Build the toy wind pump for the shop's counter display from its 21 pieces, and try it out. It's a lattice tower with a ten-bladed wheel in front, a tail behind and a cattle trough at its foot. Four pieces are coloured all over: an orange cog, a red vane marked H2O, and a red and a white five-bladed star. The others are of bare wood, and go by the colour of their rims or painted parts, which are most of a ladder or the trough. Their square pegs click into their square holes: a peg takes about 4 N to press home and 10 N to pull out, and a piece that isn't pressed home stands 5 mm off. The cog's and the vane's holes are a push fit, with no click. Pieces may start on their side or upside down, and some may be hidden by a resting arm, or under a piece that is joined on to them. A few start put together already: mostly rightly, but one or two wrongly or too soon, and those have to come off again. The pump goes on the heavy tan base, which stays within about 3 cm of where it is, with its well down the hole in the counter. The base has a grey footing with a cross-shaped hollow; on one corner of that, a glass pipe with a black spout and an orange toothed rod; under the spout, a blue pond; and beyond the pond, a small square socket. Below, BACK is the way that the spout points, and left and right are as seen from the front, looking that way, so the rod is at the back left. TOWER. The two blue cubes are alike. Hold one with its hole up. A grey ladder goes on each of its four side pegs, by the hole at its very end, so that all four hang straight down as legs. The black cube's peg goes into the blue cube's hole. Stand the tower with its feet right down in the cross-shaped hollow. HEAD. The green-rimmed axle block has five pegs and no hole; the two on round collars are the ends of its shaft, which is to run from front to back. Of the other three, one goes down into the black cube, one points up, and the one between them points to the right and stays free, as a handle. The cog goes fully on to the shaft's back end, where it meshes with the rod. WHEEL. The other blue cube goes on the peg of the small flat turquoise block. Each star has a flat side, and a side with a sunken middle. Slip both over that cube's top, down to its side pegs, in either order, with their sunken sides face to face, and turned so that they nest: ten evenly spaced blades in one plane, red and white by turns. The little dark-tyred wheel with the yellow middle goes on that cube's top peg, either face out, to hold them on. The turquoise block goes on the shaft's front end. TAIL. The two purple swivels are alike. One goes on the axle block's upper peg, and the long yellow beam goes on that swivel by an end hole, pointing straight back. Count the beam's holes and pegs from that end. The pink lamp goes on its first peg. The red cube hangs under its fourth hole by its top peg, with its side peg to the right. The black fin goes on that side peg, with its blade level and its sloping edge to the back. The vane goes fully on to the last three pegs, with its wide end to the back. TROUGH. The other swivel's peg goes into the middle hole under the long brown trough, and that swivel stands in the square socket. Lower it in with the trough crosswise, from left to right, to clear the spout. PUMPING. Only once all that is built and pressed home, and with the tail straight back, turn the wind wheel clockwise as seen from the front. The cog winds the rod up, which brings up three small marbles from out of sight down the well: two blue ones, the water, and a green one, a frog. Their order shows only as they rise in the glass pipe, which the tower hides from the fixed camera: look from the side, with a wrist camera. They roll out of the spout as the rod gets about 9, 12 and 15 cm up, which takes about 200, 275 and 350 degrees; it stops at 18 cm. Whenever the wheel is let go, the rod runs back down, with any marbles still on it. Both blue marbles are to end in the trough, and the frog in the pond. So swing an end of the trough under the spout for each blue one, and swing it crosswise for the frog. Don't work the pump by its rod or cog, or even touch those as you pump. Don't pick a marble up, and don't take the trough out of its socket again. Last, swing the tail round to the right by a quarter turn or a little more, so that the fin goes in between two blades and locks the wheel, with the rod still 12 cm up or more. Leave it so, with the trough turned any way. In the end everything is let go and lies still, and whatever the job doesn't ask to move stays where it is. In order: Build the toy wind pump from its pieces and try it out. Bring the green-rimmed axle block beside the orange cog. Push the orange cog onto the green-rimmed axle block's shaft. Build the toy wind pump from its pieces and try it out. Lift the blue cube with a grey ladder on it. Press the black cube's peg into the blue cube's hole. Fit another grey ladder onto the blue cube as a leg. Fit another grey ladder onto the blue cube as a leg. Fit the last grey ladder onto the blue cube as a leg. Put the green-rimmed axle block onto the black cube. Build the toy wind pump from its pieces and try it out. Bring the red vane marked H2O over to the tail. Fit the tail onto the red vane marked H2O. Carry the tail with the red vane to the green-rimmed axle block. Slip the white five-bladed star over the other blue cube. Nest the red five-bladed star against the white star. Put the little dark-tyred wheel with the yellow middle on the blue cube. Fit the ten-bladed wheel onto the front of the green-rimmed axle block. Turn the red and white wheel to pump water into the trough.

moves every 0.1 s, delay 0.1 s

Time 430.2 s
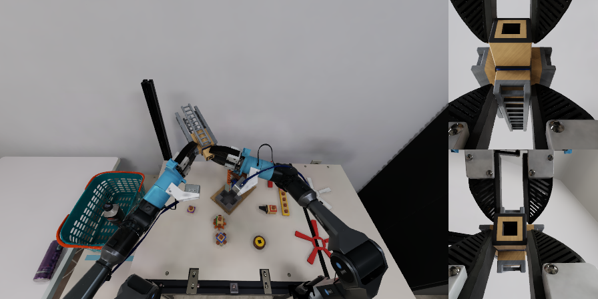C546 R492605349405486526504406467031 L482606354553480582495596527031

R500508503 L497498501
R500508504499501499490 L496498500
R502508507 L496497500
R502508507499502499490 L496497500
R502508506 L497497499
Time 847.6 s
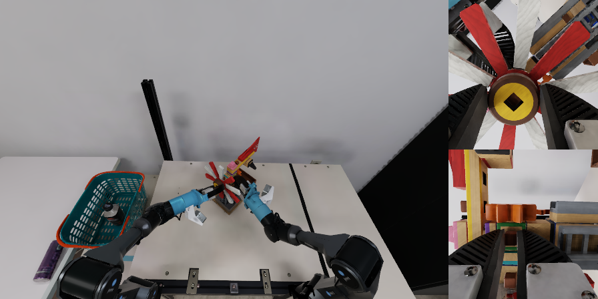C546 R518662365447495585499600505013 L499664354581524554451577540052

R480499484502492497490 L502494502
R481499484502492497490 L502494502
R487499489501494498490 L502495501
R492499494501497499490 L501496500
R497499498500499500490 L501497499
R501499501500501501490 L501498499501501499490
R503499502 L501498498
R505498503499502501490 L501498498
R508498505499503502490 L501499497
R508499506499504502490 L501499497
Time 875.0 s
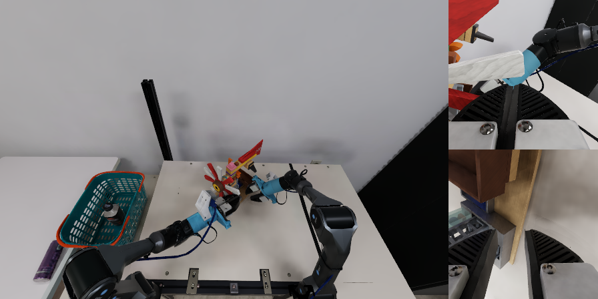C546 R539704369435574517565565461029 L520661339585502553549460423000

L496524504498499505500
L494519506499498504500
L494515507500498503500
L493513507500498503500
L494510507500498503500
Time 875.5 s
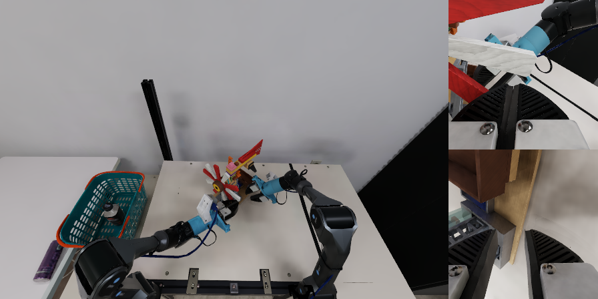C546 R539704369435574517565565461029 L519669339584508553552461424000

L494509506500498502500
L495508506
L494508506501498502500
L494508506501498502500
L495506506
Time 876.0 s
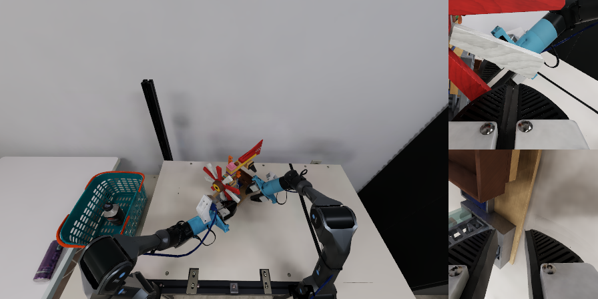C546 R539704369435574517565565461029 L518672340584510554553461425000

L496504505
L496501504
L497500504
L497500504
L497500504
L497500504
L497500504
L497500504
L497500504
L498500503
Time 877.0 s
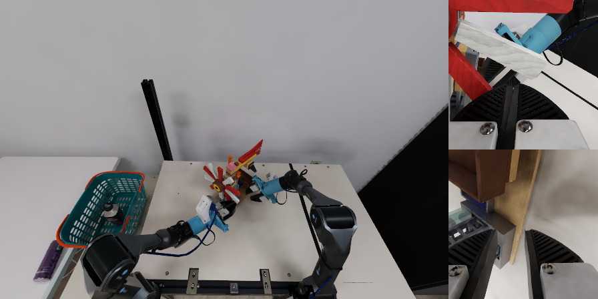C546 R539704369435574517565565461029 L517673341583510555554462425000

L498499502
L498499502
L498500502
L498500502
L498499502
L498499502
L498499502
L498500502
L498500502
L498500502
L499500502
L499499502
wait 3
R495499486498500501471
R489498472497500503471
R490496476498500503485
R492494483505504504500
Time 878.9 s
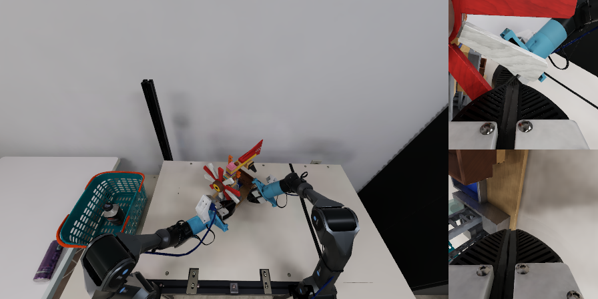C546 R537704362433573513563565458000 L517673342583510555554462425000

R496494488511507504500
R503497502516511501500
R510498519519514498500
R511497532518516496500
R508495534516515495500
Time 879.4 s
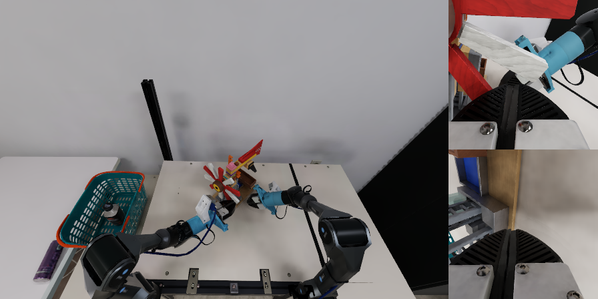C546 R539705363437569536557572461000 L517673342583510555554462425000

R505495529513513495500
R499493521509510496500
R495493516506508497500
R493492512504506498500
R493491511504506499500
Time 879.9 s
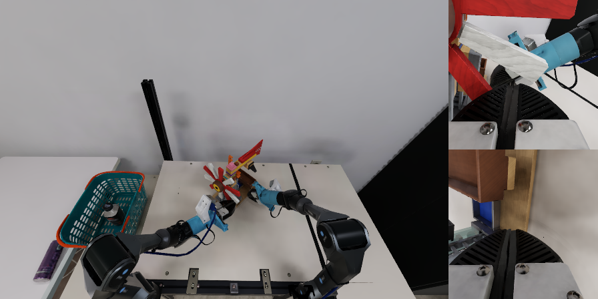C546 R539704370447568550556573461000 L517673342583510555554462425000

R493490512504505500500
R493489512504505500500
R494490511504504500500
R495491509503504500500
R495492508503503500500
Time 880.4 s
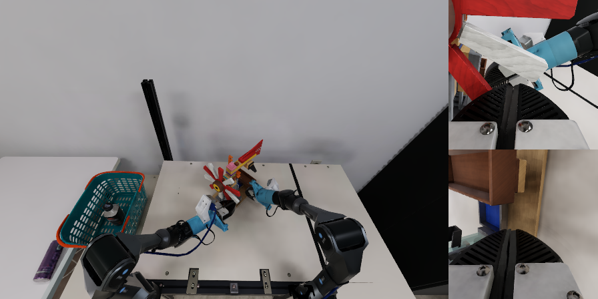C546 R536703372450567555554574459000 L517673342583510555554462425000

R496492507503502500500
R497493506
R498493505
R499494505
R499494505
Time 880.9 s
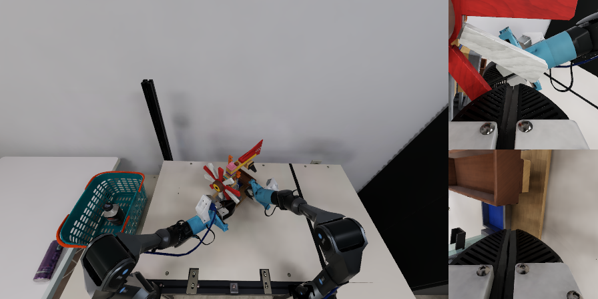C546 R536703373450567556553574459000 L517673342583510555554462425000

R499494504
R499494504
R499494504
R499494504
R499494504
R499494504
R499495503
R499496502
R499497501
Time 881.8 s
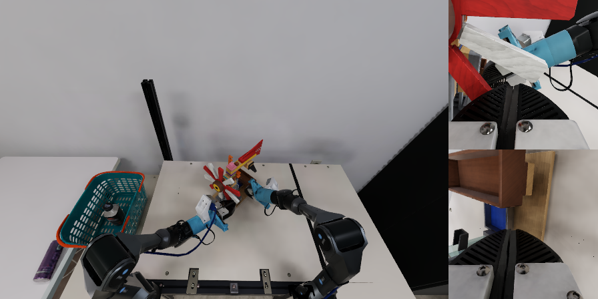C546 R536702374451566557553574460000 L517673342583510555554462425000

R499497501
R500497501
R500497502
R500498502
R500498501
hold
R500498501
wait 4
R500502506
R500505511
R502507513
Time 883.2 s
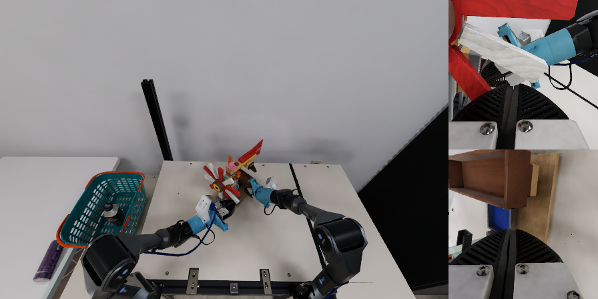C546 R535701376450565558553575461000 L517673342583510555554462425000

R504510513
R510510512500498498500
R513508511501496497500
R516507512503494494500
R518507513504492491500
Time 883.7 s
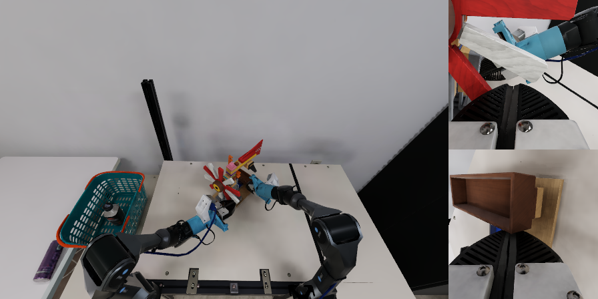C546 R539702381452565559556575464000 L517673342583510555554462425000

R518508515505491489500
R517508516505490488500
R514508517505489489500
R513508519505488489500
R510508520505487488500
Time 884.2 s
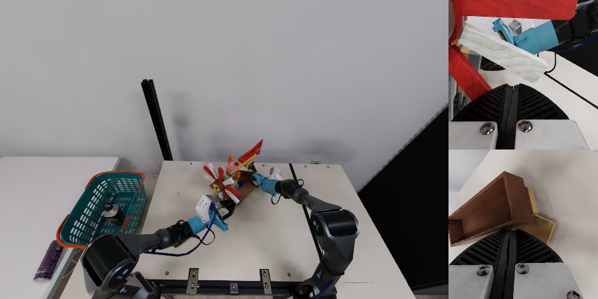C546 R546702390454567559570568478000 L517673342583510555554462425000

R508508520505487488500
R505508520505487488500
R504508521505487489500
R502508518504488490500
R501509515503489491500
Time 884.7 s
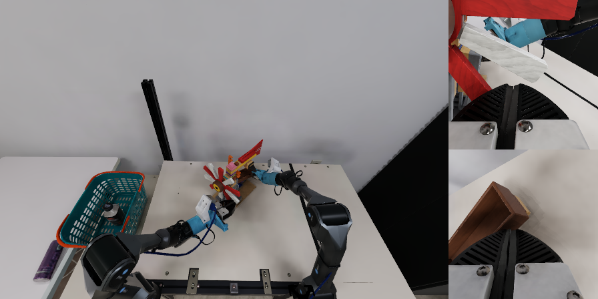C546 R548701400455568558582557497000 L517673342583510555554462425000

R500509511502490493500
R499509508501491494500
R499509506500493495500
R499509505500494495500
R500509503499496497500
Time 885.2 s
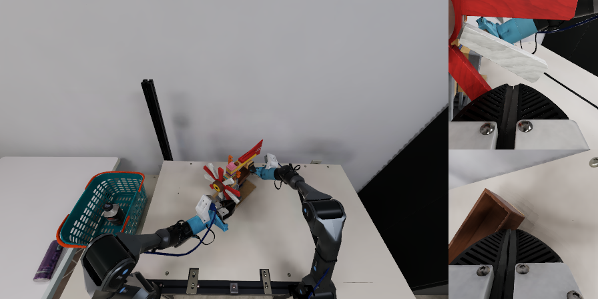C546 R547701405455570556586550509000 L517673342583510555554462425000

R500509500498497498500
R501509497498498499500
R503509495
R507508491
R510507488
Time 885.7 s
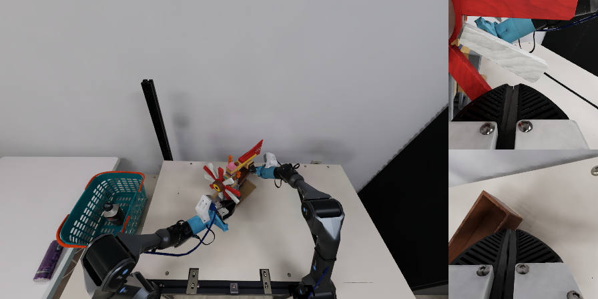C546 R548702405455570555587548511000 L517673342583510555554462425000

R510505488
R509501489
R508499490
R507499490
R507500490
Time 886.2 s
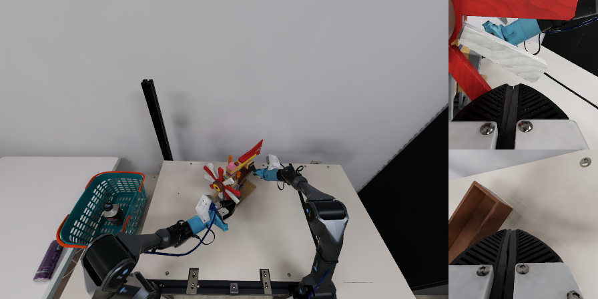C546 R551702402455571555587547511000 L517673342583510555554462425000

R507500490
R505501491
R504502493
R502502494
R502503495
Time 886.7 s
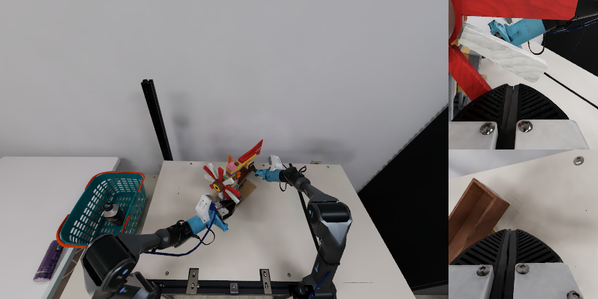C546 R553701400455571555587547511000 L517673342583510555554462425000

R502503495
R501503495
R501503496
R501503496
R501503496
R501503496
R501503496
R501503496
R501502497
hold
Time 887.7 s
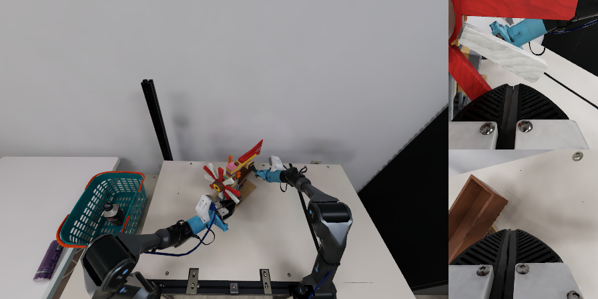C546 R553702399454571554587548510000 L517673342583510555554462425000

hold
hold
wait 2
R499501501497502504500 L495507504500499502500
R499502503494504509500 L491513508499497503500
R499502505490507514500 L485520513500496505500
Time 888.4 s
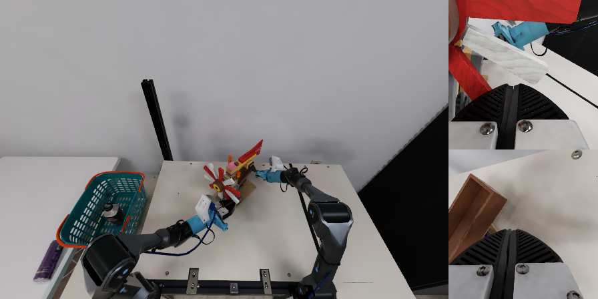C546 R553701399453570553586551508000 L516674343582511557556463426000

R499504507488509518500 L481524516500495505500
R499505508486509519500 L477522518501494505500
R499504508486508519500 L477518518501494504500
R499503506490506514500 L484511512501496503500
R499502505492505512500 L486506510502497502500
